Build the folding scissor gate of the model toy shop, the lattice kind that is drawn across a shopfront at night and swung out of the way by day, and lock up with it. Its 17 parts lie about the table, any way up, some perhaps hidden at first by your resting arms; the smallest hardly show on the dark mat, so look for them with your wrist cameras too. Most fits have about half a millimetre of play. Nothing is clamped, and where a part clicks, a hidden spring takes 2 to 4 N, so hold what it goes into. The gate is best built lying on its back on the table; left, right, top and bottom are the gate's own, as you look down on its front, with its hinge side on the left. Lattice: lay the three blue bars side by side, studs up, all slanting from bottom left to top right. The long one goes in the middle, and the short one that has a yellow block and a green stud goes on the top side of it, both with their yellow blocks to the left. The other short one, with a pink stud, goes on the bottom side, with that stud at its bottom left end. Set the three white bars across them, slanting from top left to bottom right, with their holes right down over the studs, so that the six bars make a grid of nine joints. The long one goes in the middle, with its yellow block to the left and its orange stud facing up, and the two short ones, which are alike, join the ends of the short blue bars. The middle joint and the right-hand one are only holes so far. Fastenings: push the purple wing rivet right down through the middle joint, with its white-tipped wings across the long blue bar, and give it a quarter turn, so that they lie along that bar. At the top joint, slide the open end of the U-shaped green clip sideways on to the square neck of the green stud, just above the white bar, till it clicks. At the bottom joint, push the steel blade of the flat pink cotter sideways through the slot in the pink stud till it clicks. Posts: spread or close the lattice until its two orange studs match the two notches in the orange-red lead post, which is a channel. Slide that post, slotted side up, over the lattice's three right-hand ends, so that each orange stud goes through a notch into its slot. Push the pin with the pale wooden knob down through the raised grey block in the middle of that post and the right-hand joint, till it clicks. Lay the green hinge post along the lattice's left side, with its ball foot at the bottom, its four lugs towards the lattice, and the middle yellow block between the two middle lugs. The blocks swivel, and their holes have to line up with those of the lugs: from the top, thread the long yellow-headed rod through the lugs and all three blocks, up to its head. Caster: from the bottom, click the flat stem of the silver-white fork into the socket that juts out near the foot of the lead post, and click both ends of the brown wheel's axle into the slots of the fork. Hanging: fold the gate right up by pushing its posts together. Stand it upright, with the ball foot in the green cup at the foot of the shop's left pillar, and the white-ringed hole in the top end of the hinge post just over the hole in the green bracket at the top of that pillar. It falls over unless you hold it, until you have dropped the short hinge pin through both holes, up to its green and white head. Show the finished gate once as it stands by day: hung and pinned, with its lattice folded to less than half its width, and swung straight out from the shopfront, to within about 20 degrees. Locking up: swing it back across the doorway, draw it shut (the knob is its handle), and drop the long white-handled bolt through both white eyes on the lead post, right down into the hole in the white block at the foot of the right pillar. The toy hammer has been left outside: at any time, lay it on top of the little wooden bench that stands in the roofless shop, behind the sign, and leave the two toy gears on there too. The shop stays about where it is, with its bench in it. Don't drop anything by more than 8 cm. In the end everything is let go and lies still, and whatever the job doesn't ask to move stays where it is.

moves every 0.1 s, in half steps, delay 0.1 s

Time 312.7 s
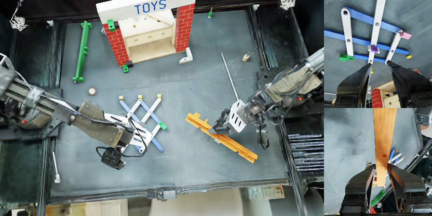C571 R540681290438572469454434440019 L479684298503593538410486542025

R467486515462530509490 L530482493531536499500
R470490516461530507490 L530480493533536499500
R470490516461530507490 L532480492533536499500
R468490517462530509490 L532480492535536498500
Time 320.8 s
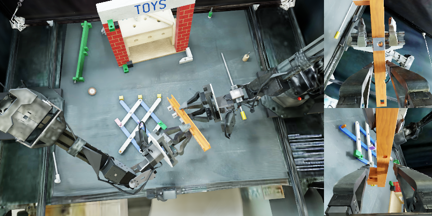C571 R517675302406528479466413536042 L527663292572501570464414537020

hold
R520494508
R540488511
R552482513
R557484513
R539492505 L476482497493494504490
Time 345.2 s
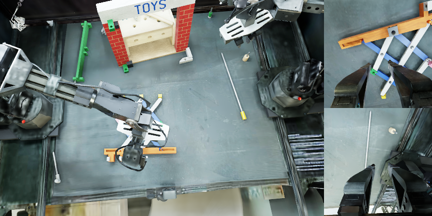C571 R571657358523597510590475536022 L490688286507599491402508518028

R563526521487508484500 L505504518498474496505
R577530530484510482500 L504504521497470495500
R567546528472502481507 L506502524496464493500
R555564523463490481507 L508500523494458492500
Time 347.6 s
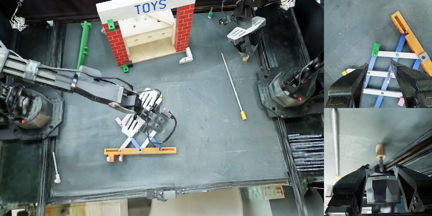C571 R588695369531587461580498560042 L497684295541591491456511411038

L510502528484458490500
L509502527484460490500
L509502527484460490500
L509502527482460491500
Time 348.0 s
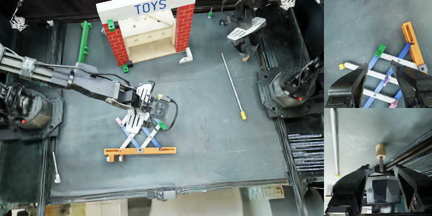C571 R588695369531586461580498559042 L499682298548587492480502402038

L508504520489474492500
L506506515496488497500
L504508512
L503508510
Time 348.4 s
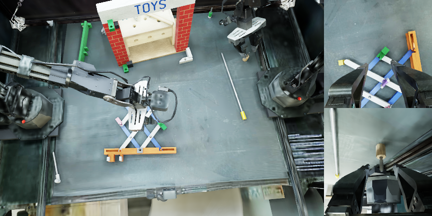C571 R588695369531586461580498559042 L500682300551586493491497400038

L503508510
L503508510
L503508510
L503508505
L502508504
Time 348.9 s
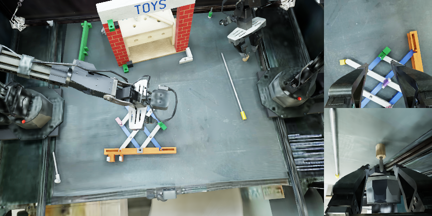C571 R588695369531586461580498559042 L500682301551586494491498400038

L500508500
L502506499
hold
hold
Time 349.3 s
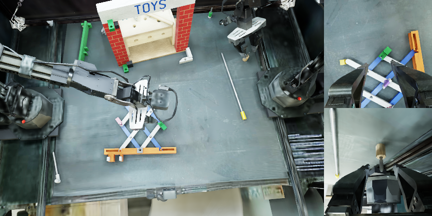C571 R588695369531586461580498559042 L500683301551586494491498400038

hold
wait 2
R498512501
R497524504
R498526501
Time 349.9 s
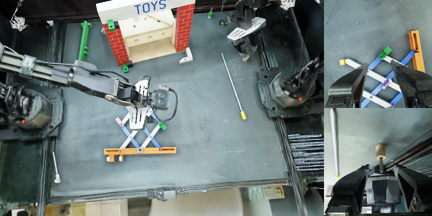C571 R588696370531587461580498559042 L500683301551586494491498400038

R502524499
R501522497
R503520496
R501520497
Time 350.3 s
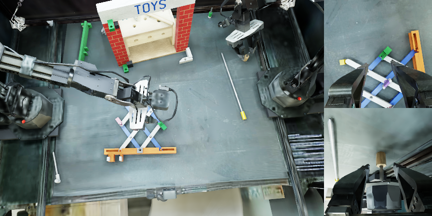C571 R588700370531587461581498559042 L500683301551586494491498400038

R501520497
R503520496
R501514497
R501508497
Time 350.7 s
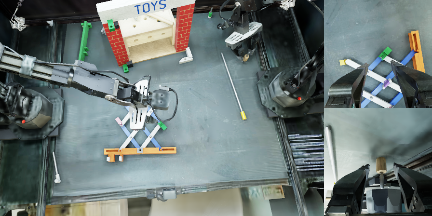C571 R588703370531587461581498559042 L500683301551586494491498400038

R503504496
R503504496
R503504496
hold
hold
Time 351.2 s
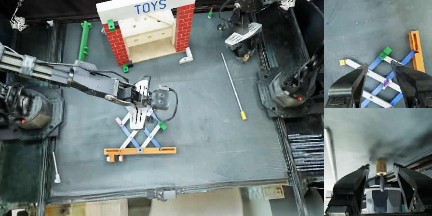C571 R588703370531587461581498559042 L500683301551586494491498400038

R501500497497498499468
R499500498498498501468
R500500500500500500480
R500498500500500500493
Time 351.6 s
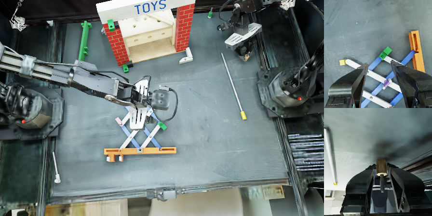C571 R588703369531586460580498560019 L500683301551586494491498400038

R500498500500500500493
R500498500500500500493
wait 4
R498478501
R498456501
R492414497
R485386497
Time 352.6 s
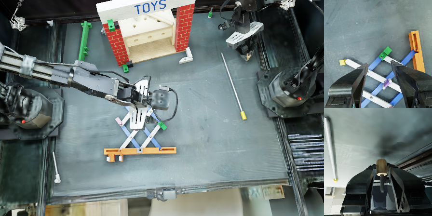C571 R589697368532586459580499560018 L500683301551586494491498400038

R477406491513500511490
R471440488521498523490
R470470486527496531490
R474484484529494534490
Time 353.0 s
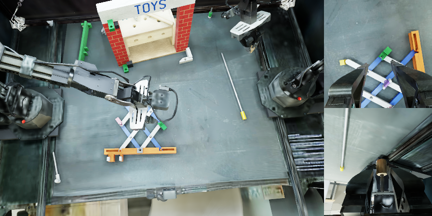C571 R585684367523592468580501560018 L500683301551586494491498400038

R476490483529492534490
R474492484530490536490
R470494482528488537490
R467498481527488535490
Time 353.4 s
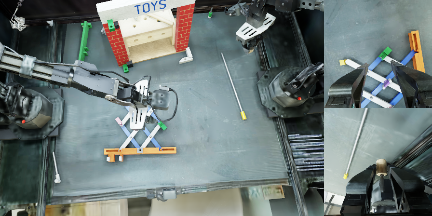C571 R581682364503599486577507564018 L500683301551586494491498400038

R466500477527484535490
R463500477527484535490
R462500475526482536490
R461502473526482536490
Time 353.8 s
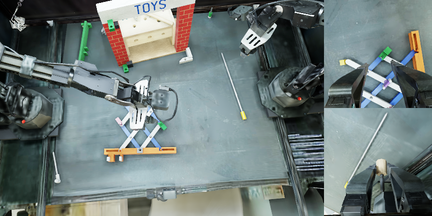C571 R575681361482598502569511572018 L500683301551586494491498400038

R461500473524482537490
R459500474523480535490
R458500472523480535490
R456500469521480536490
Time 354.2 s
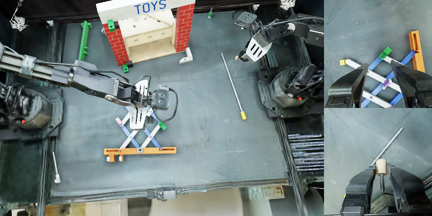C571 R569681356460591513558514580018 L500683301551586494491498400038

R455500465521478536490
R454498463519478535490
R449498459519474535490
R446498456519474535490
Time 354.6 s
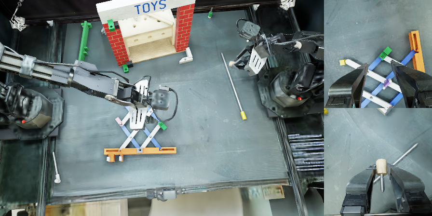C571 R562680350440578516543515589018 L500683301551586494491498400038

R440498450518472534490
R436498446517470532490
R434500442518472527490
R433500440520472526490
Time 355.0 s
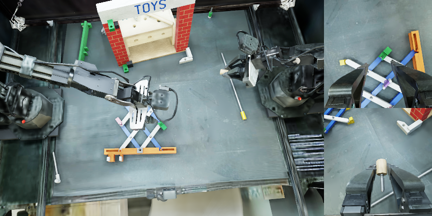C571 R551679340423563512524512596018 L500683301551586494491498400038

R449502454516480517490
R453514457518486513490
R450526456523490513490
R460524462519490510490
